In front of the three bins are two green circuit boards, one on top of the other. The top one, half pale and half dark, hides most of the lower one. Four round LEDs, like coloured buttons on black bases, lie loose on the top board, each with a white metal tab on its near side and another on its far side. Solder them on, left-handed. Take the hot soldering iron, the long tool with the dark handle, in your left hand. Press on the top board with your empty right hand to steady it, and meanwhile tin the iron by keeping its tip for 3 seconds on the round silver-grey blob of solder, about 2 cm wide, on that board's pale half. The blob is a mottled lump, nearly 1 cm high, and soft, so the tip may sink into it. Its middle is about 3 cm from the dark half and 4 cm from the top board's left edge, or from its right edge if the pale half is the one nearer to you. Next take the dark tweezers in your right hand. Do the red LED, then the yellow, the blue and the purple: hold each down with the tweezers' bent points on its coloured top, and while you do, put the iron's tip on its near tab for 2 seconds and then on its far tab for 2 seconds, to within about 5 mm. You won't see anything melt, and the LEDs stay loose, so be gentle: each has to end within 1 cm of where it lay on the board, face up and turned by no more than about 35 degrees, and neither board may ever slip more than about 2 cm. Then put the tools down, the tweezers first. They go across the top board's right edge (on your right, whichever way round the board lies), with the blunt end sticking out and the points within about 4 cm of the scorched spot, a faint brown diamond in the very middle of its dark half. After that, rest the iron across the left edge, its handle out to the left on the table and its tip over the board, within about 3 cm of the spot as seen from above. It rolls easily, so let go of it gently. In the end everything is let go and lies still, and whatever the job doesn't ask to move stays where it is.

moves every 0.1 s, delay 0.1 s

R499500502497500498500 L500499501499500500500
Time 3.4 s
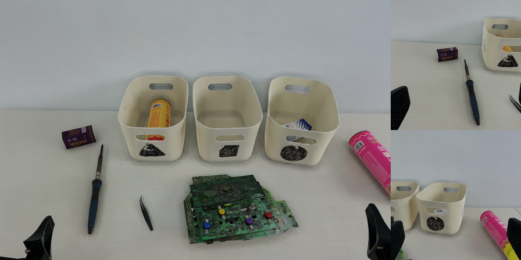C542 R579593310503500600600496497105 L426603311497526597600493505106

R499499504494499496500 L500499502497500499500
R497498508488498492490 L501497503495500499500
R496495510485497489490 L501495505494501499500
R493494513482495486487 L501494508491501498492
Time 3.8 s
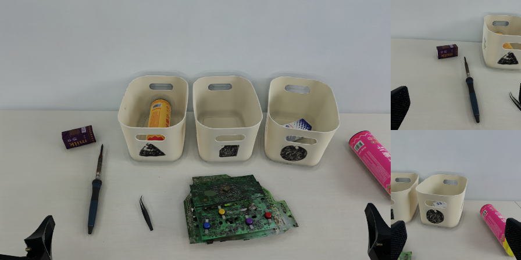C542 R579594312503512599600492498096 L426603311497530595600493505106

R491496515481493486491 L502495510489501498492
R489498517481491486488 L502495512488501498492
R488499519482490486491 L502496514488501498495
R487501520482488486488 L502498516487501498493
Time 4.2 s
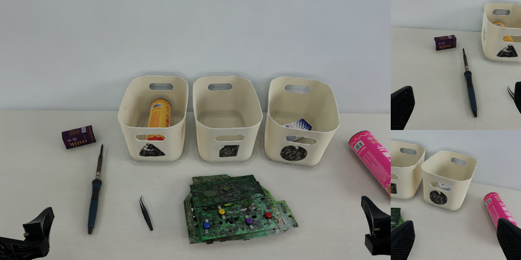C542 R576594317497534594597480510080 L426601315498542591600492505094

R486501520482487486491 L503499518487500497495
R484503521483485488488 L503501520487500498493
R481504522483483490491 L503502521487500498494
R480505522484482491488 L502504523487500499493
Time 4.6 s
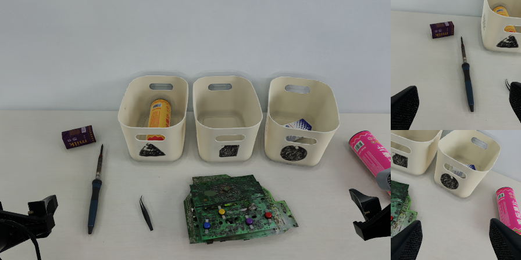C542 R571595324489554583591471531065 L427602321500556583599491506085

R479506523485482492491 L503506524487500499495
R479508523486481493488 L503509525487500499493
R477510523486481494492 L504511525487500500495
R475511523487479494488 L504514526487500500493
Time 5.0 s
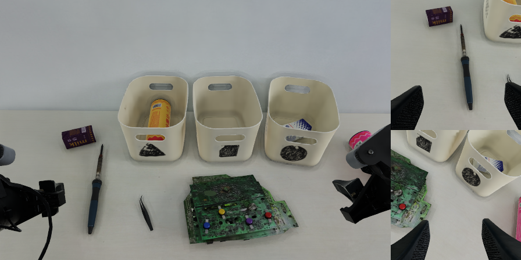C542 R565598331478570568580472554050 L428604329500568574599491507076

R475513523487479495491 L504516526487500500494
R473516522487478497488 L504519526487500500492
R471515522489477498491 L505522526487500500495
R470517521490476500488 L506525526487500501493
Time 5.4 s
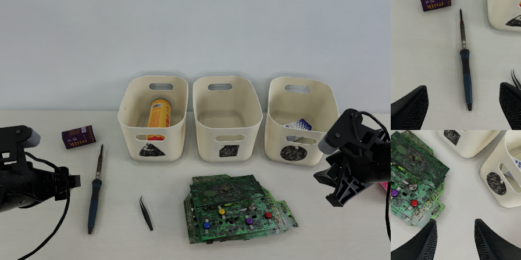C542 R558604339467580550564480574034 L430611337500579562599493509067

R470518521490475501491 L506527526487500501495
R469520519491475502488 L506529524487499501493
R469521518492475503492 L506530522488499501495
R469522516493476505488 L505528519489499502494
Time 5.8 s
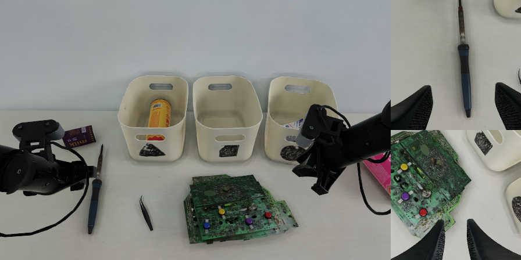C542 R551611346457584533545489588020 L432620345499586551599495510059

R471521514494478506491 L504525515491500502500
R477516510496482505500 L503518511493500501500
R480512507497485505500 L502513507495500501500
R483509505498487505500 L502510505496500501500
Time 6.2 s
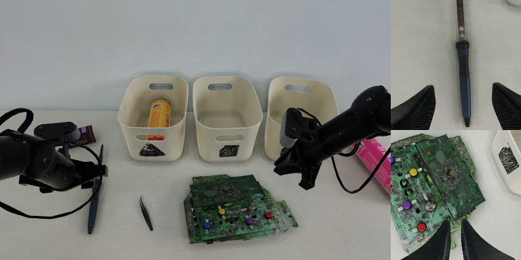C542 R543619352446583516524497597010 L433628349497591542599498510054

R484508504498489505500 L503509504497500500500
R486507504499490504500 L502507504
R488505503499492503500 L502506503498500501500
R491503502499494503500 L502504503
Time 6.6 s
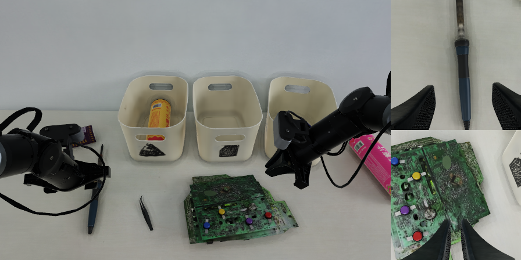C542 R540622353442581509515500599010 L434630350497592540599499511054

R491502501499494503490 L501504503498500500500
R491503501499494503490 L501505503
R491503501499493503500 L501505503
R491503501499494503500 L501505503498500501500
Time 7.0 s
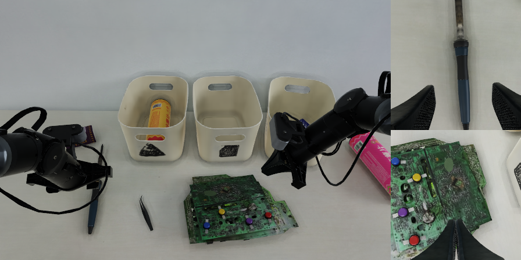C542 R538624354440580506511501599000 L434632351496592539599499511054

R492501500500495503500 L501503503
R494499500500497502500 L501502502
R495497499
R496497499
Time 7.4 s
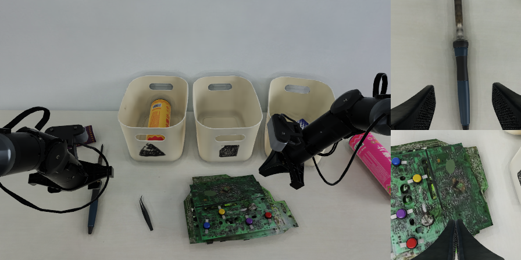C542 R538625354439579504509501600000 L434632351496592538599500510054

R496497499
R496497499
R496498499
R498499500
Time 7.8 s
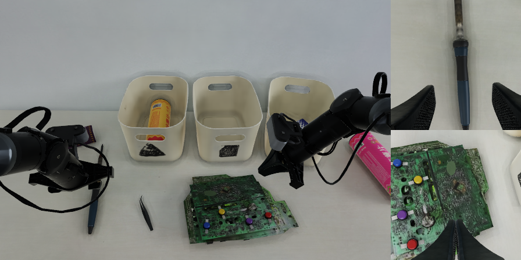C542 R537625354438579504507501600000 L434632351496592538599500510054

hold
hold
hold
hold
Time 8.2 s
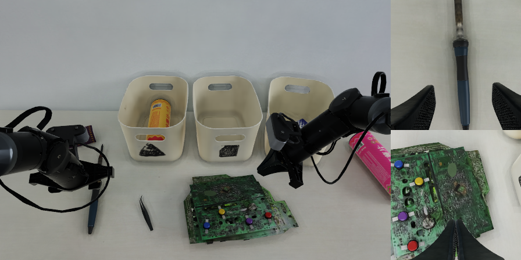C542 R537625354438578503507501600000 L434632351496593538599500510054

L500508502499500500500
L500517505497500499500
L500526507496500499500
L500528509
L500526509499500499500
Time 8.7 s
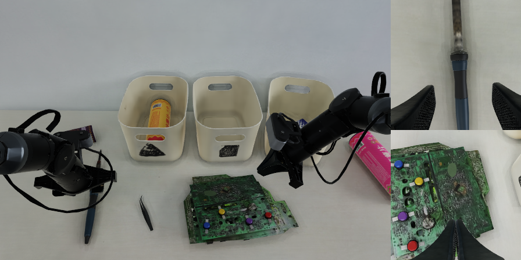C542 R537625354438578503507501600000 L435640352496595532600501510054

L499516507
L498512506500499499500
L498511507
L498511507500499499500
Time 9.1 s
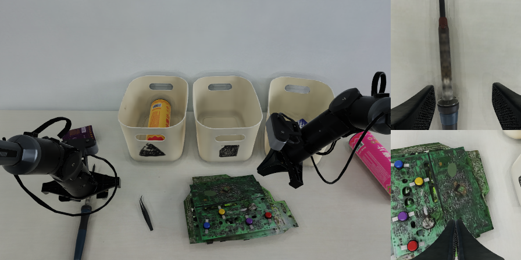C542 R537625354438578503507501600000 L435646353496595530600501510054

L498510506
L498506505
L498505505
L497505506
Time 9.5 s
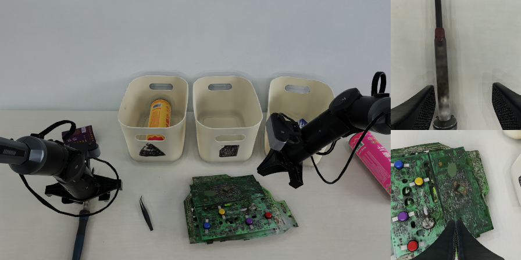C542 R537625354438578503507501600000 L435649354496596529600501510054

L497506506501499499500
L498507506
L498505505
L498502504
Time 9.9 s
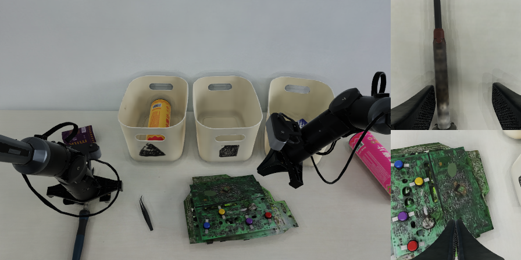C542 R537625354438578503507501600000 L435652355496596528600501510054

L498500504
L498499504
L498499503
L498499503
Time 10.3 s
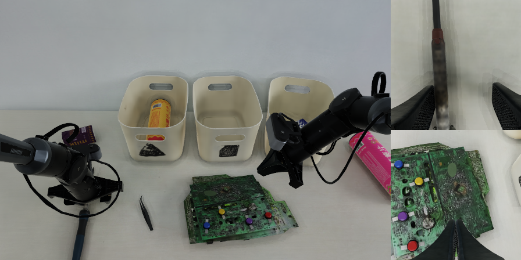C542 R537625354438578503507501600000 L435652355496596528600501510054

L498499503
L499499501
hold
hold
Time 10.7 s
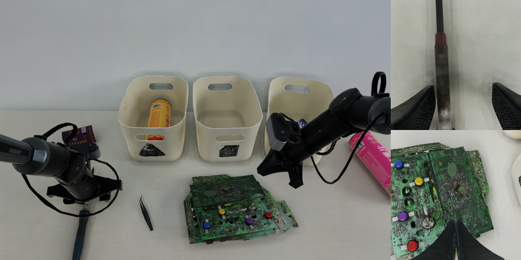C542 R537625354438578503507501600000 L434652356497595530599500511054

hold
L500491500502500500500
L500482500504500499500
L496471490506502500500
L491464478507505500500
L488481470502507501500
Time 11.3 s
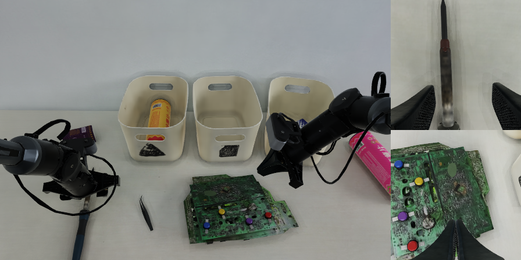C542 R537625354438578503507501600000 L433644354497593536600499509054

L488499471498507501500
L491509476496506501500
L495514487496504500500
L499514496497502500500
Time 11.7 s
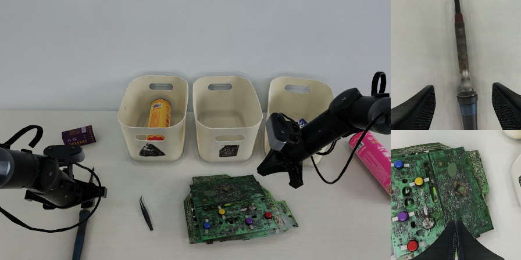C542 R537625354438578503507501600000 L429644347499594534600500503054

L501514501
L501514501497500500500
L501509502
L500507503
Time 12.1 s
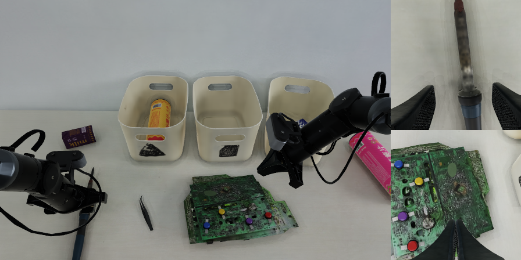C542 R537625354438578503507501600000 L429649346499595531600500502054

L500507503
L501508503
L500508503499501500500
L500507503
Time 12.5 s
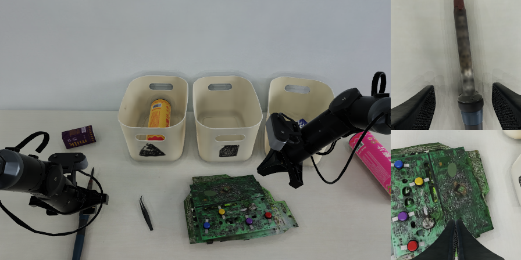C542 R537625354438578503507501600000 L429651347499595530600500502054

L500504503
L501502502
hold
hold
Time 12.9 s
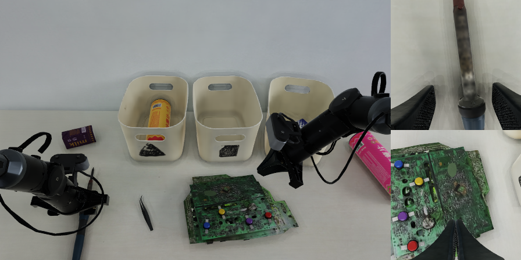C542 R537625354438578503507501600000 L429652348499596530600500502054

hold
L502495494500498500500
L504490487500496500500
L505491478500495500500
L506495472498497500500
L505499471498498500500
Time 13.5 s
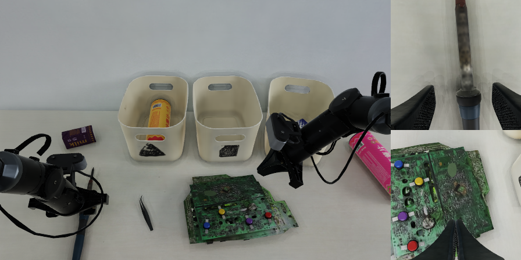C542 R537625354438578503507501600000 L430649343498595531600500506054

L505500476
L504500484
L503501489500499501500
L503503490
